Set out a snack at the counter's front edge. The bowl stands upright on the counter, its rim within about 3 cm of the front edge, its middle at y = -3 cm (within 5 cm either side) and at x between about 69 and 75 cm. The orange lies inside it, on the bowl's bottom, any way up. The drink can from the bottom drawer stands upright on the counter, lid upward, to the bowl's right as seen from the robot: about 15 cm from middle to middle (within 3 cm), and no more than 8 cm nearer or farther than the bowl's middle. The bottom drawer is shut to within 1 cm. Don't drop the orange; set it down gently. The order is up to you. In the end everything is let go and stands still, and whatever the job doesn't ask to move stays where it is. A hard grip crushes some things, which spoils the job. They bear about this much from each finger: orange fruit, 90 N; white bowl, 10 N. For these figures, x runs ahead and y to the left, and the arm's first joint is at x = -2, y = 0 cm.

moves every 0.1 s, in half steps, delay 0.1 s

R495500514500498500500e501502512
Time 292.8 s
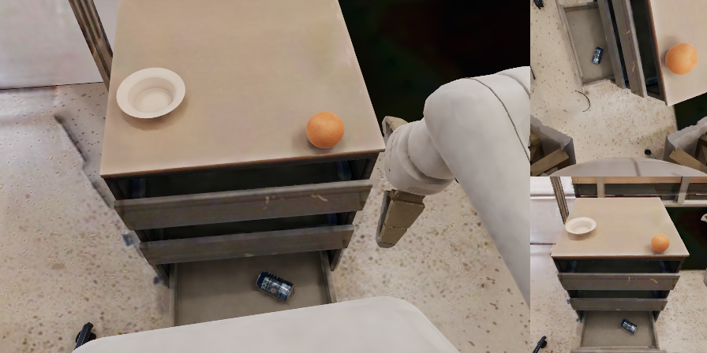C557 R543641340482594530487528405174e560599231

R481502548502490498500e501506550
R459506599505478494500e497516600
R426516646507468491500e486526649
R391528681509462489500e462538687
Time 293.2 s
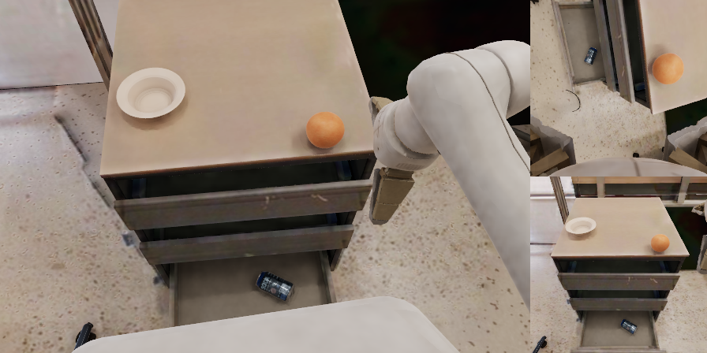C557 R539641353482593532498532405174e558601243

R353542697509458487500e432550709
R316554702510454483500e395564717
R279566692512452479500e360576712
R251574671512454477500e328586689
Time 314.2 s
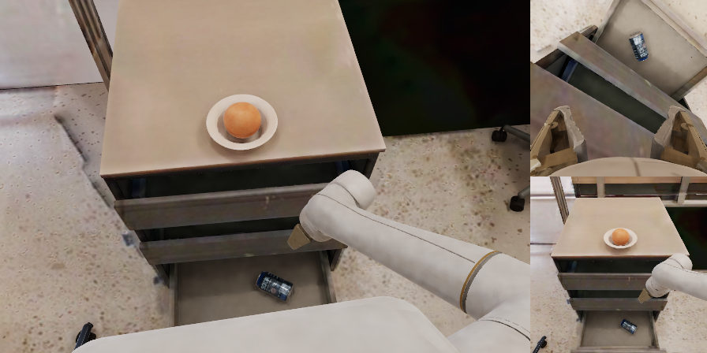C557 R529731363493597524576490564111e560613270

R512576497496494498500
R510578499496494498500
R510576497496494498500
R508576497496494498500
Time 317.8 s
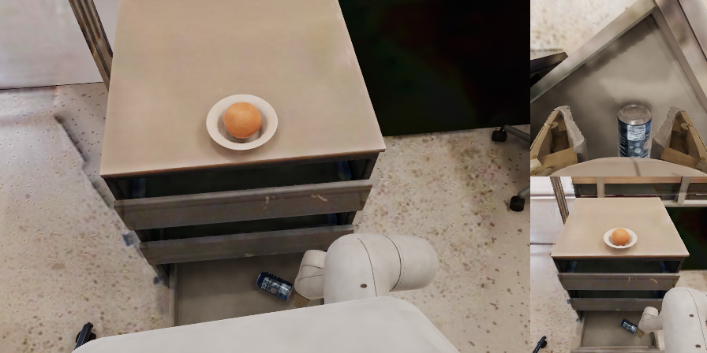C557 R535835361503599514548486587111e551678322

R502508502
R502504502
hold
hold
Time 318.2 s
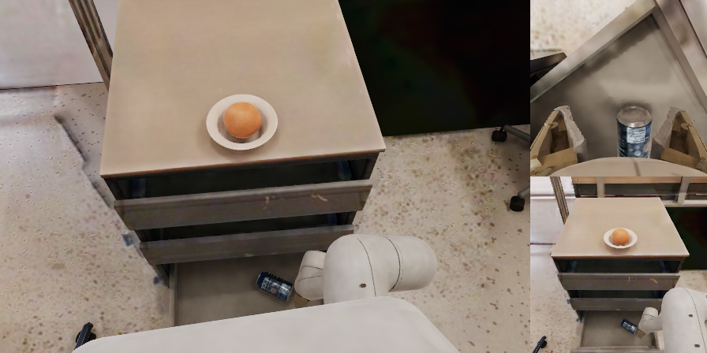C557 R535836361503599514548486587111e550679322

R479506506500498498500
R459512508
R437518508
R435520506
R435520506
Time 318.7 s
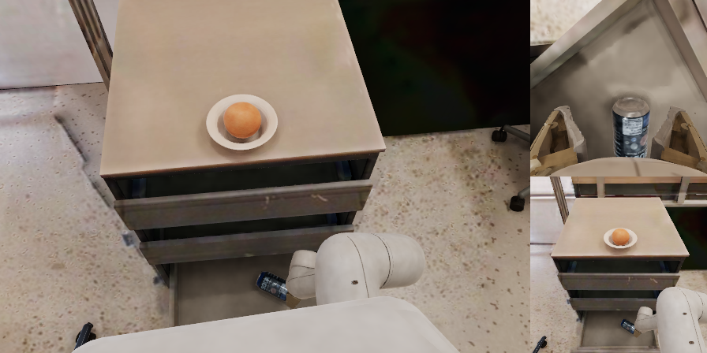C557 R527838362504599514547485587111e546682325

R435518506
R437524510
R441530513
R457538514
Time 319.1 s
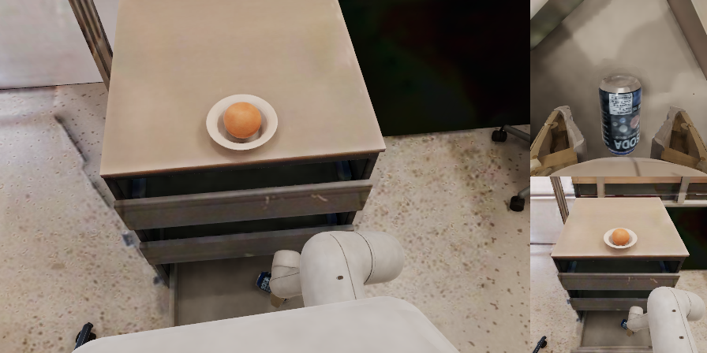C557 R515842364504599515547485587111e539687328

R470538515
R483536512
R491522507
R497518506
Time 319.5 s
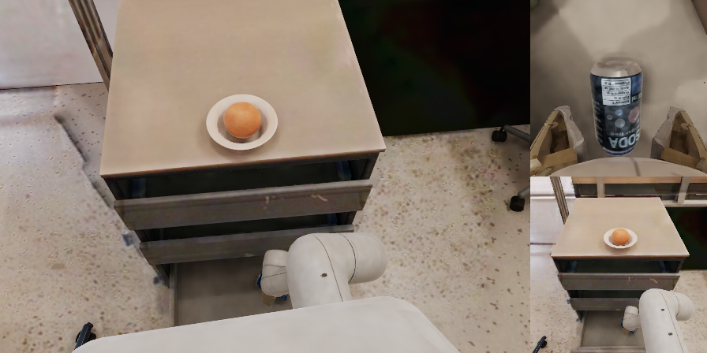C557 R510849367504599515547485587111e534693330

R499518508
R499520508
R499516506
R500512504
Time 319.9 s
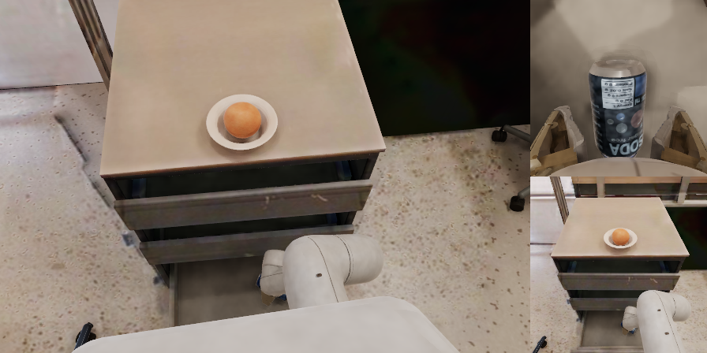C557 R510852368504599514547485587111e532696330

R500512504
R499512506
R499512506
R500510504
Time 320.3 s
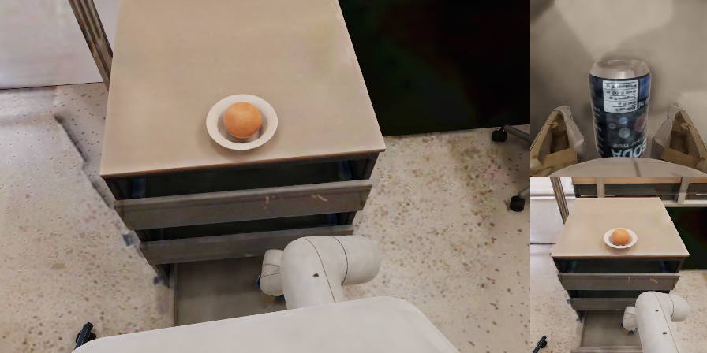C557 R510854370504599514547485587111e532698331

R500506502
hold
hold
hold
R500502500500500500460
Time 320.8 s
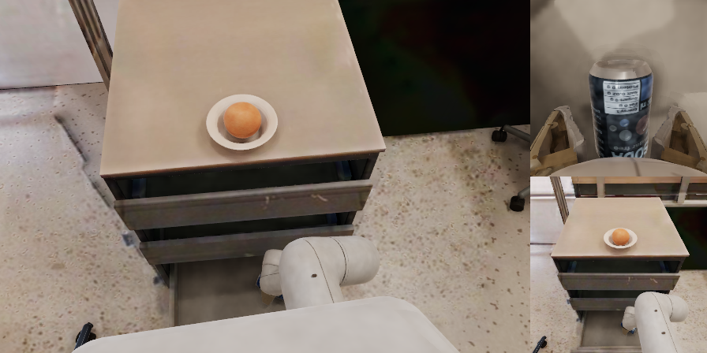C557 R510855370504599514547485587111e531699331

R500500500500500500460
R500500500500500500460
R500500500500500500460
R500500500500500500460
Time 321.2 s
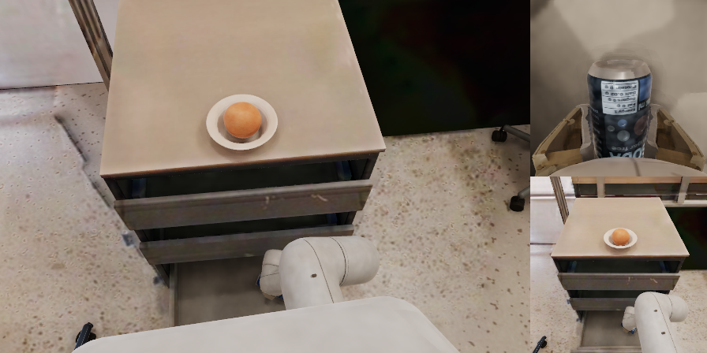C557 R510855370504599514547485587065e531700331

R500500500500500500460
R500500500500500500460
R500500500500500500460
R501476490
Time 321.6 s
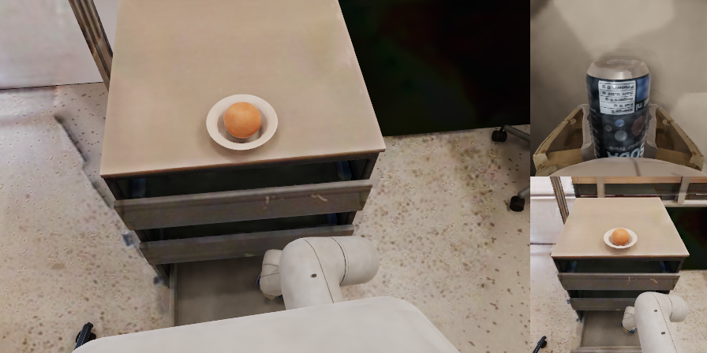C557 R510855370504599514547485587063e531699331

R502454480
R502422474
R503404470
R504394460
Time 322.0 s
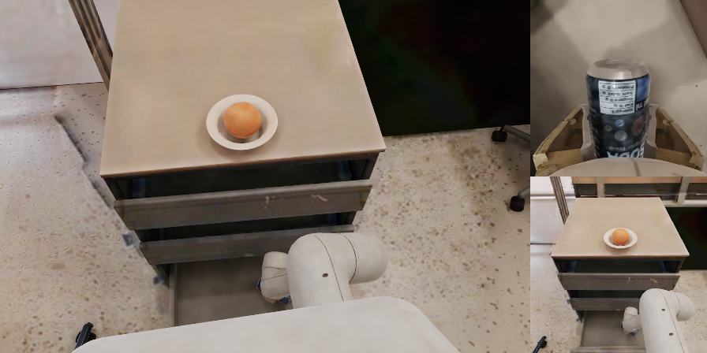C557 R510846363505599513547486587063e535690329

R504390456
R504388454
R506388454
R504430476
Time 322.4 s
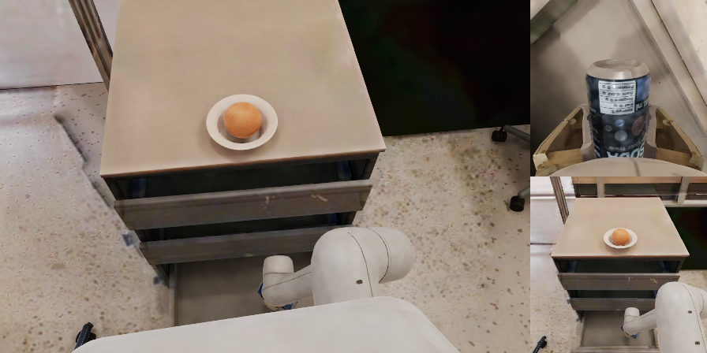C557 R511826352504599513547486587063e544674323

R500470498
R498492504
R498494504
R500494504
R500494504
R500496502
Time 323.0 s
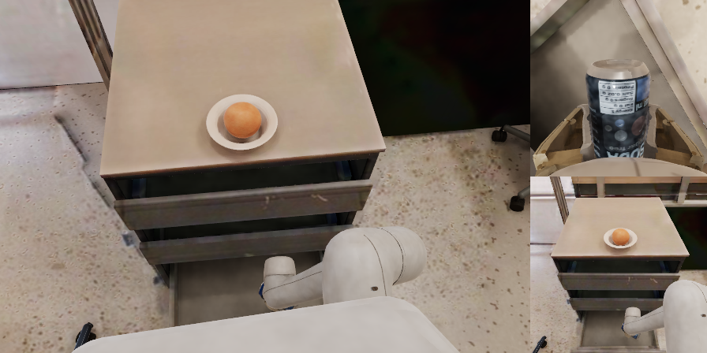C557 R512820351504599514547486587063e547667320

hold
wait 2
R502472502506504505490
R504446502509506507490
R511412507517508512490
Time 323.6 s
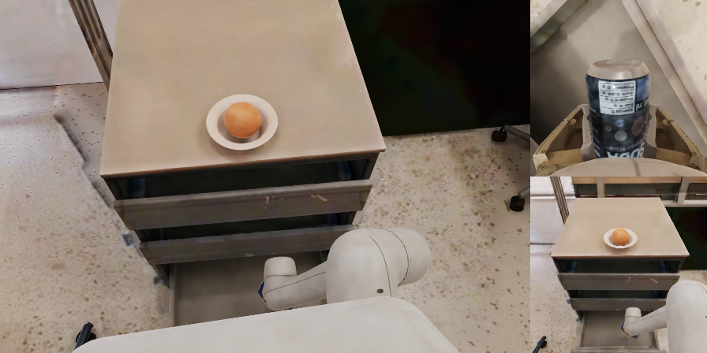C557 R511817351502599516549485586063e549664318

R511394507521512514490
R515382507523514514490
R515378507525512516490
R515374507525512516490
